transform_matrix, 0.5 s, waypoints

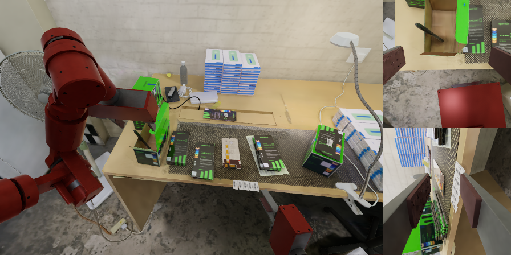R 372 -235 40, 95 13 -28, -28 -3 -96, 30. L 492 162 256, 42 -5 -91, -13 -99 -1, 90. Base. Head 0 45. Camera 111 1 629, 71 0 -71, 0 -100 -1
right matrix: 0.130 -0.280 0.951 0.372 -0.992 -0.034 0.125 -0.235 -0.002 -0.960 -0.282 0.040; gripper: 0.030
left matrix: 0.900 -0.130 0.417 0.492 -0.122 -0.991 -0.048 0.162 0.419 -0.007 -0.908 0.256; gripper: 0.090
base: 0.000 0.000 0.000
head: 0.000 0.785

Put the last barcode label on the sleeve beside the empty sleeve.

right matrix: 0.116 -0.218 0.969 0.376 -0.993 -0.025 0.113 -0.236 -0.001 -0.976 -0.220 0.036; gripper: 0.042
left matrix: 0.901 -0.129 0.415 0.492 -0.120 -0.992 -0.048 0.162 0.417 -0.006 -0.909 0.256
